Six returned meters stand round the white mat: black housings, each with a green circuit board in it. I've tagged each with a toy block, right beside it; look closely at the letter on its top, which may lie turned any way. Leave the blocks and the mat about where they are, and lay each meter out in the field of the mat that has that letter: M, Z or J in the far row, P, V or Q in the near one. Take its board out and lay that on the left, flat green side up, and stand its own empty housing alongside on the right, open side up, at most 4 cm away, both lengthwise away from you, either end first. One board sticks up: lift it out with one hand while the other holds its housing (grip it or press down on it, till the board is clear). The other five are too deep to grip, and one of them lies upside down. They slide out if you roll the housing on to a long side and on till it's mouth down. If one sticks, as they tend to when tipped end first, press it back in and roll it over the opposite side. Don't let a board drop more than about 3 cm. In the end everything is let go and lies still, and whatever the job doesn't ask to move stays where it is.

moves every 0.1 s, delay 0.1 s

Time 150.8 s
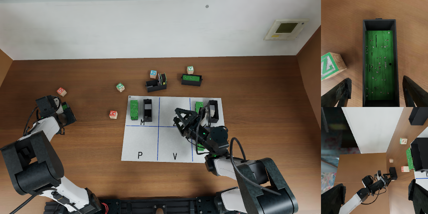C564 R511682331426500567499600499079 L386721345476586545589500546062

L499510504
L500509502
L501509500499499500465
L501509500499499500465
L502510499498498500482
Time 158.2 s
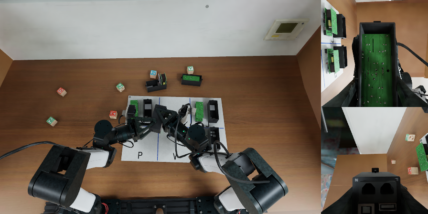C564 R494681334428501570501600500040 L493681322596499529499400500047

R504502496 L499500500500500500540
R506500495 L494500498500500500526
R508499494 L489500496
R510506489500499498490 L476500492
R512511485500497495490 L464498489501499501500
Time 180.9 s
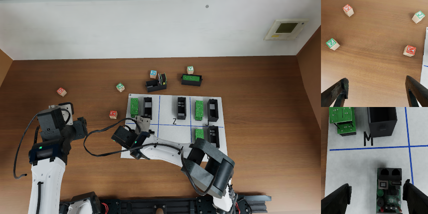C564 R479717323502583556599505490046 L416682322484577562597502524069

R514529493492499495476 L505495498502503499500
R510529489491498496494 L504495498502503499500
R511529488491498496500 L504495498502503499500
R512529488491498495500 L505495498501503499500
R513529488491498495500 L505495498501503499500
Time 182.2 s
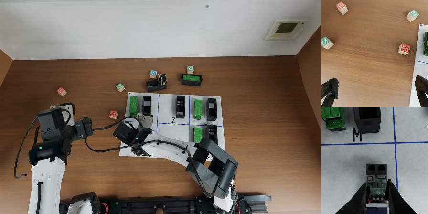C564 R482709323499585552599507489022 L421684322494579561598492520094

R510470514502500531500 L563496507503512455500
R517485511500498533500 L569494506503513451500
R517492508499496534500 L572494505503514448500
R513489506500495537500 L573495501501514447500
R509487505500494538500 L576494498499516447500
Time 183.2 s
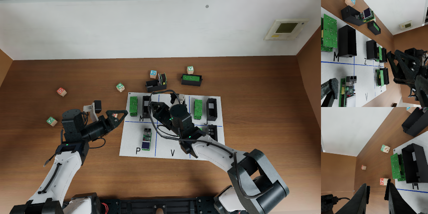C564 R489681346434520573533594504022 L464683330576528558541409490094

R504508498492492532500 L540502484485513468500
R502512496491493523500 L536504487484512473500
R502512494491493516500 L534506489484512476500
R501513492492494508500 L536506496485510481500
R501512491494495503500 L539507501486508485500
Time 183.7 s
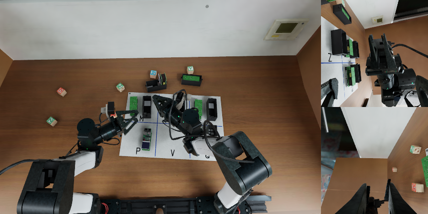C564 R490679349428498570499600502022 L480683329589501546505400492094

R501511491496496500500 L539504508489505491500
R502510491497497499500 L537498516494502495500
R502510491498497499500 L528491518
R502510491498497498500 L520490514
R502511492498497498500 L511493509
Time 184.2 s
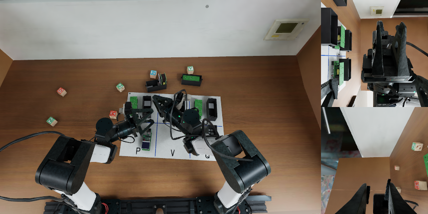C564 R490679348428497569498600501022 L491685332590500543500400501094

R502512492498497498500 L507493506
R502512492498497498500 L505494503
R502511492498498498500 L505494502
R502511492498498498500 L506494501502503500500
R502510492498498498500 L506494501502503500500
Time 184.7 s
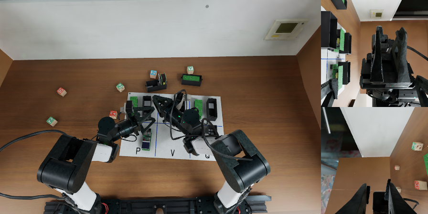C564 R490680348428497569498600501022 L491685333589500545500400501094

R502511492498498498500 L506493501502503500500
R502511492498498498500 L506493501502503500500
R502511492498497498500 L506493501502503500500
R502511492498497498500 L506492501502503499500
R502511492498498498500 L506492501503503499500
R502510492498498498500 L506492501503503500500
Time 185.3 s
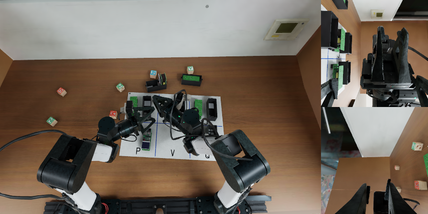C564 R490680348428497569498600501022 L491686333589501545500400503094

R503510492498498498500 L506492501503503500500
R502510492498498498500 L506491500504503500500
R502510492498498498500 L506491500504503500500
R503512490496497496500 L503491500503502502500
R503513488495496493500 L500491499503502503500
R504516483491494487500 L490487498506501509500
R505509478491492483500 L481481496509500513500
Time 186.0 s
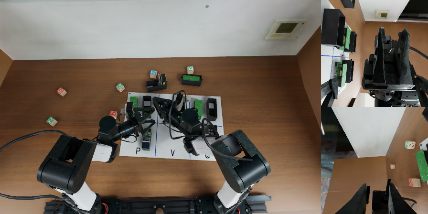C564 R490686347427510568505599490022 L491689332589509545504401511094

R505504474491490479500 L471477495513499518500
R503500474492488477500 L466476493515499522500
R501496476493486476500 L463475493517500526500
R500494476493485475500 L461470496520501528500
R499496476492484474500 L455468500521501532500
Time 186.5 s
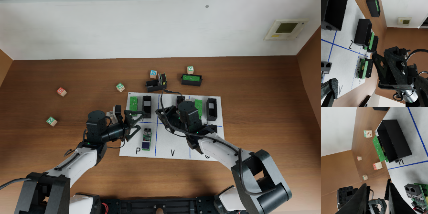C564 R494696337433555550540583462022 L475691328579537548532407519094

R498498475490483473500 L450471500520501536500
R498501476489483472500 L443472500520500541500
R499508478488483471500 L438473500519500545500
R501516477485484469500 L433475500517499547500
R502517477484484469500 L430478500515499549500
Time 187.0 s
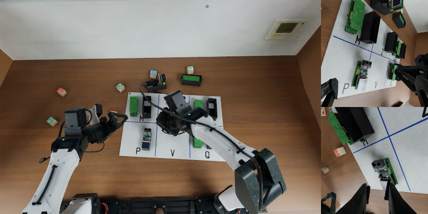C564 R496700323461591512579539453022 L450687324547569555575436518094

R502517478484484469500 L427480498512498550500
R503517478484485469500 L426481495509497550500
R504519479484486471500 L430481494507496547500
R505521479485487473500 L435481493505496544500
R505527482488489479500 L451482494503498534500
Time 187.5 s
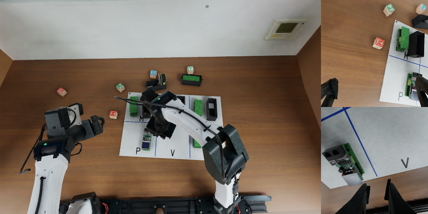C564 R497708314499598483592494461022 L426686322504579561596479520094

R506531483491491484500 L464483495502499525500
R507533484495494491500 L479484498503500516500
R509534485497496495500 L489483500504501510500
R510532483497497497500 L494484501504502505500
R512530481496497497500 L497485502504502503500
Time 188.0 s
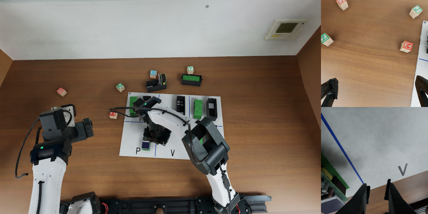C564 R498720311512597478592481467022 L418685321487579560597499522094

R510524482496497497500 L499485502505502502500
R510520482496497497500 L500485502505502502500
R510515482496497497500 L500485502505502502500
R511513481496498497500 L500485502504502502500
R513513478496498497500 L500486502504502501500
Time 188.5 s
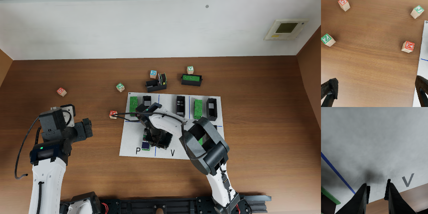C564 R499725309511597479593482467021 L417685321486579560597500523094

R515513475495498496500 L501486503504502501500
R516513472494498495500 L501486503504503501500
R518513470493498495500 L501486503504503501500
R517513471492498495500 L501486503504503501500
R517513471491498494500 L501486503504502501500
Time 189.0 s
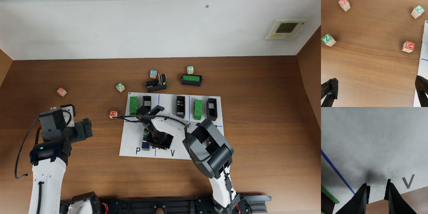C564 R500725308509598482593486467021 L417685321486579560597500522094

R515513474491498494500 L501486503504502501500
R515513474492498494500 L500486503504502501500
R515513474492498494500 L501486503504502501500
R515513475492498494500 L501486503504502501500
R514513475492499495500 L500486503504502500500
R514513475491499495500 L500486503504502500500
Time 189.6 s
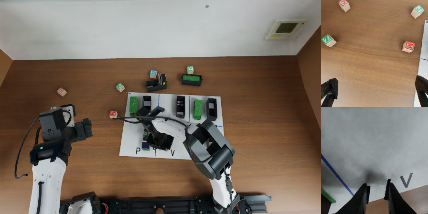C564 R500725308509598483593485467021 L417685321486579560598501522094

R514513475491499494500 L500487502504501501500
R514513475491499494500 L502487502504502500500
R514513476491499494500 L502488502504502500500
R514513476491499494500 L502488502504502500500
R514513476491499495500 L502488502504502500500
R514513476491499495500 L502488502504502500500
R514513475491499494500 L502488502504502500500
R514513476491499494500 L502489502503501500500
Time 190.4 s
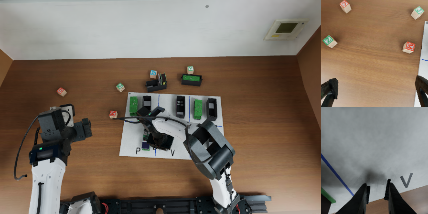C564 R500725308509598483593485467021 L417683321486578561598501522094

R514513476491499494500 L501492502
R514513476491499494500 L501497501
R514513476491499495500
R500500500500500500500 L500500500
hold
hold
R501500498
R501500498
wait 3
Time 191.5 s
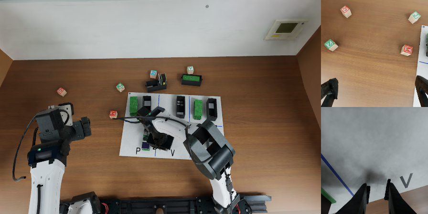C564 R500725308510598483593485467021 L417681321486577563598500521094

hold
hold
hold
hold
hold
hold
R500500500
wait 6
R501499500499502498500
R502499501497505496500
R506497503494512491500
R508496505491518486500
R510498507490523484500
R510501508491525483500
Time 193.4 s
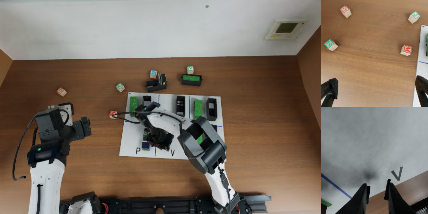C564 R503724308522592469585466459021 L417681321486577563598500521094

R509506504494521488500
R507509500496516492500
R507510495498510496500
R509514492499506497500
R512515488498504497500
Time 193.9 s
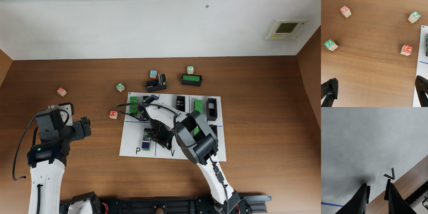C564 R504724309524589460573457448021 L417681321486577563598500521094

R516515483497503496500
R518516479496502496500
R520516477496502495500
R522515474495502494500
R522516473494502494500
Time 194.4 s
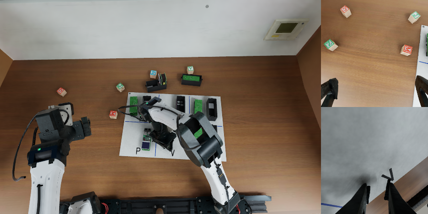C564 R506724306522590463573460445021 L417681321486577563598500521094

R521516473494501494500
R500500500500500500500
R500500500
R499502502
R499502501
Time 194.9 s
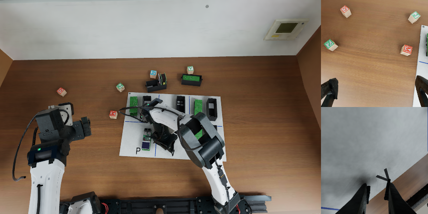C564 R507724306522590462573459445021 L417681321486577563598500521094

R499502500
R499502500
R500502500
R500502501
R500502500
R499502500
R500502500
R500502500
R500502500
R500502500
R500502500
R500502500
R500502500
R500502500
R500502500
R500502500
R500502500
hold
hold
R500500500
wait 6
R500497501
R500493500501500500500
R499480501506496502500
R498468502510492502500
R492456504520485504500
R485447505528479506500
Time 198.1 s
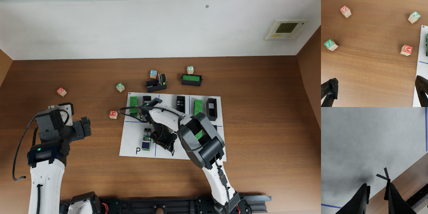C564 R505721307523592469576463446021 L417681321486577563598500521094

R475450505533474507540
R472460506534473505540
R470469506534473502540
R471471507535473501524
R475475511533476501513
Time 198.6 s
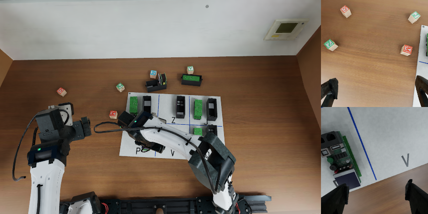C564 R486709309512597522595495470083 L417681321486577563598500521094

R479477514531478500500
R491489517524484498500
R499498518518488497500
R508501515512493496500
R510500511507495496500
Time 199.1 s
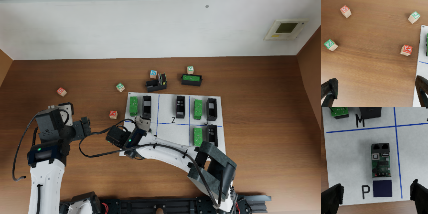C564 R478710315503589546599503486084 L417681321486577563598500521094

R511498506505497496500
R510496503503498497500
R510496502503499497500
R509495502503500498500
R510495502502500498500
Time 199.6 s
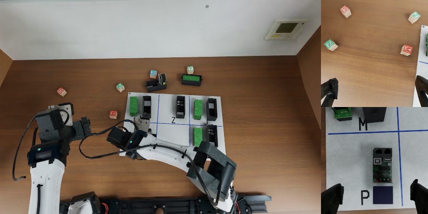C564 R479710316504588548599502489084 L417681321486577563598500521094

R510495502502500498500
R509495502502500498500
R509495502
R509495502
R509495502
R509495502
R509495502
R506494502
R505493501
R505493501
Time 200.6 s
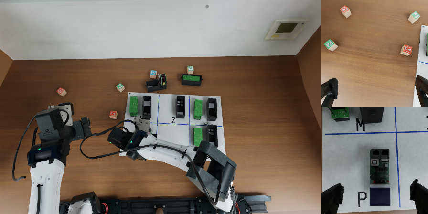C564 R480711316505588548599499490084 L417681321486577563598500521094

R505494501
R505494501
R504493501
R504493501
R504493501
R504493501
R504493501
R505496504
R505499506502499501500
R504508513
R504517517502498502500
R504524519
R505531517499497498500
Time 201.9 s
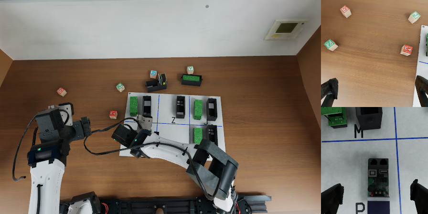C564 R482715323502585552599504489084 L417681321486577563598500521094

R503530511497497497500
R503527504496497496500
R500517500497497498500
R499511498497498499500
R499510497497499499460
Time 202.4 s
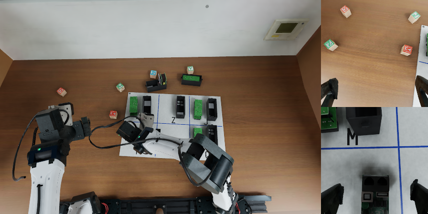C564 R483720326503586552600502491074 L417681321486577563598500521094

R499510497497499500460
R499510497497499500460
R499510497497499500476
R499509497497499500487
R500509497498499499487
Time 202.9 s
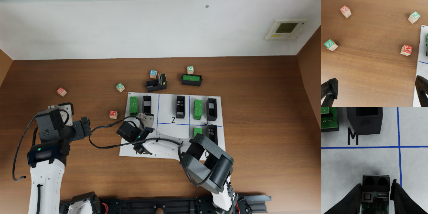C564 R483720326503586552600502491035 L417681321486577563598500521094

R500509497498499499487
R500509498
R500509498
R500509498
R500509497
R500509497
R500509498
R500509498
R500509497
R500509497
R500509498
R500509497
R500509498
R500509497
R500509497498499499516
R500509497498499499516
R500509498497499499512
R499507498
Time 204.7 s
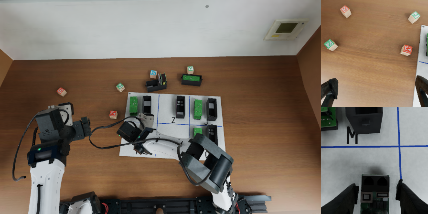C564 R483721326503586551600501492049 L417681321486577563598500521094

R499506498
R498505498
R498507498
R498508498
R498512498
R498514497
R500515497
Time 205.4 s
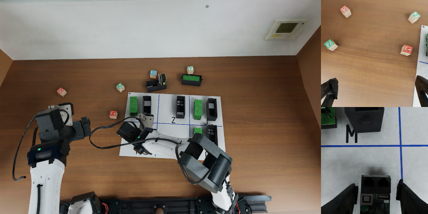C564 R483723326503586551600501492050 L417681321486577563598500521094

R500514496
R499511497
R499508497
R499507497498500501471
R499506497499500501471
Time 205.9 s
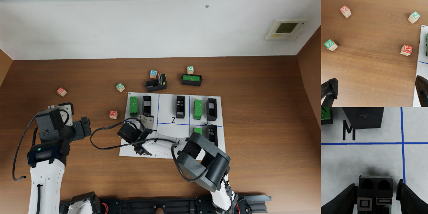C564 R483725325503586551600501492036 L417681321486577563598500521094

R499506497498500500486
R500506497498500500487
R500506497498500500487
R500506497498500500487
R500501497
R500495497
R500480497 L505500501500501497500
R498463498499500502490 L509501501500502493500
R496449503501501510490 L524502503500504483500
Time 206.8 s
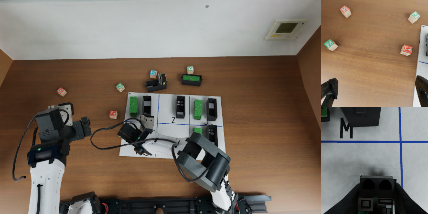C564 R486723323508588547600495492035 L418682321489578562598498520094

R489436512505501520490 L537501505501506473500
R490436518507502531490 L551500507502508463500
R494446520507502538490 L561498508502510456500
R502462515504501540490 L567498508502512452500
R505473511501499540490 L571499507501512450500
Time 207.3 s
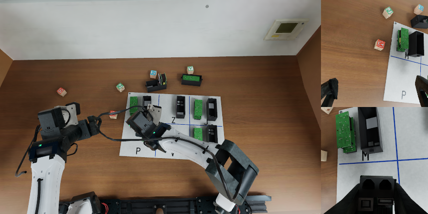C564 R485704332478578558593535489035 L432682324523574563592462512094

R502474509501497541490 L572503502499513449500
R499472508501497543490 L575507496495515448500
R497469507501496545490 L571507493494515449500
R497469506500496546490 L567506490492515451500
R498470505500495546490 L560507486489514456500
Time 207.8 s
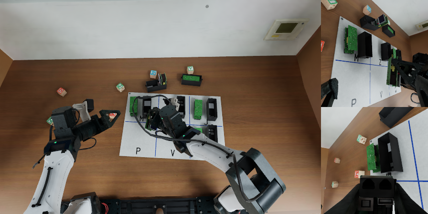C564 R490694341444547568560580494035 L456682330567541562557419493094

R498470505499494546490 L554509483485514460500
R497478504497494542490 L546511483483513465500
R497489502494493537490 L541513484481512468500
R496497499493493527490 L537515486480511473500
R495498498493493520490 L534517488480510476500
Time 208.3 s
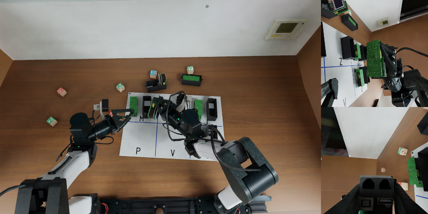C564 R492683347430505571510599504035 L472680330586508550519403484094

R494498497494494512490 L536516494481508481500
R495498496496495507490 L539516499481506485500
R495497496497496504490 L539512506485503490500
R496497497499496503490 L537505514490500494500
R496497497499496503490 L528499515495498497500
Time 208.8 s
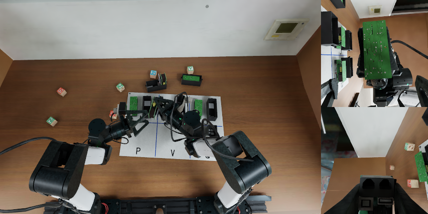C564 R491683347428502570502600499035 L489684331591500541500400498094

R496497497500496502490 L520498512498497498500
R496497497500497502490 L510501507498498499500
R496497497500497502490 L506503503
R496497497500497502490 L505502501
R496497497500497502490 L505502500
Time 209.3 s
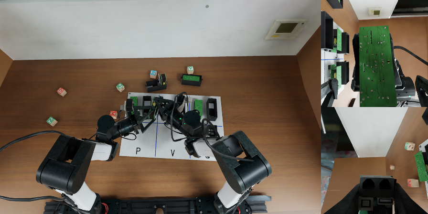C564 R491683347428502570501600499035 L492683333590499543500400499094

R496497497500497502490 L505501499
R496497497500497502490 L505501499
R496497497500497502490 L505501498
R496498497499497502490 L505501498
R497499498 L505501498
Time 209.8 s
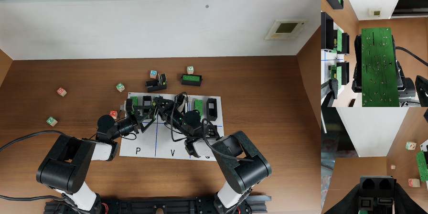C564 R491683347427501569500600499035 L492683333590499543500400499094

R498499499 L505501498
R498499499 L505501498
R498498500 L505501498
R499498500 L505501498
R499498500 L504501499
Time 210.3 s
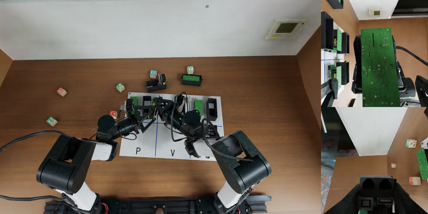C564 R491683346427501568500600498035 L492683333590499543499400499094

R499498500 L503501500
R499498500
hold
hold
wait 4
L500500500500500500460
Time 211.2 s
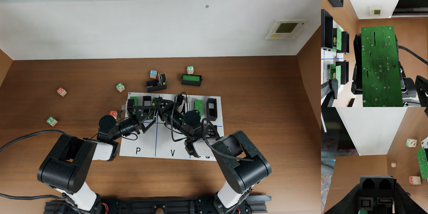C564 R491683346426501568500600498035 L493684333591499542499400500094

L500500500500500500460
L500500500500500500460
L500500500500500500466
L500500500500500500477
R499497500 L499502499500500500487
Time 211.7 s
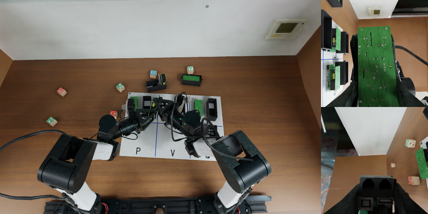C564 R491683346426501568500600498035 L493683333591499542499400499036

R499497500 L499502499500500500487
R499497500 L499502499499500500487
R499497500501500500540 L499502499
R500497499501500500540 L499502499
R504498496501500500530 L496501497
R508498492501500500508 L492500495
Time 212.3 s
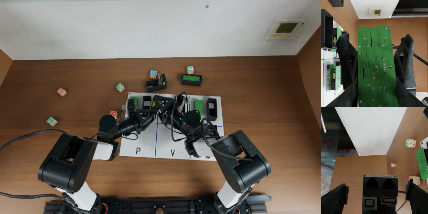C564 R491682346426500568499600499078 L493684333591499542499400500036

R519500485502499498500 L487501493501499503490
R530503479502498496500 L482503491501499506490
R537507485506494489500 L485501495505499513490
R538508492511489483500 L490498500510499519490
R535513504517483475489 L501496508515500526490
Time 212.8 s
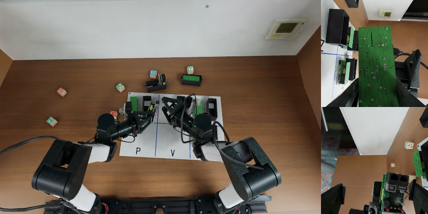C564 R505683345425504566508600503078 L490693331589520542515402515035

R529515509521478470489 L507489520521500531490
R524507516527474468494 L513486528526501536490
R522504519531471467500 L515488530527502539490
R522505518532471468500 L514492533526501542490
R522503519535471470500 L513495536524500543490
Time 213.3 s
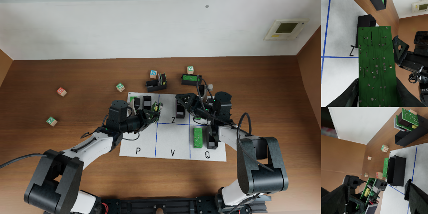C564 R519689354416528546541588522070 L496696338572555543560420502035

R522502521537472471500 L512502538521499544490
R523502524538472472500 L509508538518497545490
R526504528540472471500 L507509538517497546490
R529506531540472470500 L506506539517496545490
R532510535540471468500 L505506537516496542490
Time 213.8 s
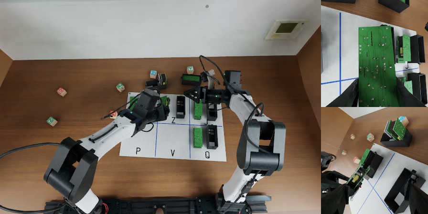C564 R529690362415544530553565555070 L504702346538578549592461492035

R536514537539471465500 L503509535515496539490
R538517538538471464500 L498513528512496530490
R540520536536472463500 L496517522510497522490
R541521535533472462500 L493512515508497513490
R542523533529473462500 L494507511506498507490
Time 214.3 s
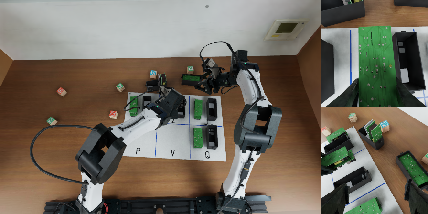C564 R543692378430566528546511588070 L506712353508582557600497491035

R538527532525475464500 L497498510506499503490
R533532530521477467500 L498496506504499502490
R521537523514482474500 L498498504503500502490
R510541517508487481500 L498498504502500502490
R500536509503492488500 L498498503
